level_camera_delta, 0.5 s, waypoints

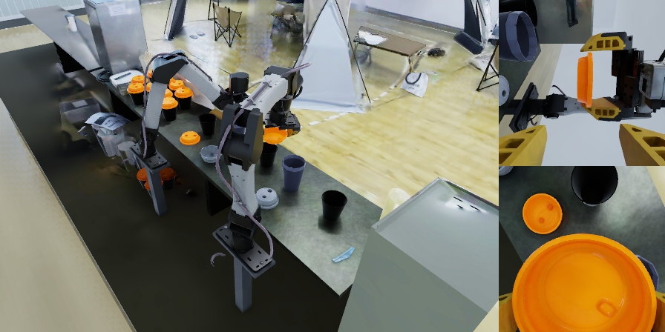R 83 624 966, -8 95 31, 98 1 22, 88. L 36 634 1090, 42 1 -91, 2 -100 -1, 55. Camera 852, 0 62 79, 100 0 0

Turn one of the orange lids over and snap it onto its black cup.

R499499504500499501498 L502493489499505499493
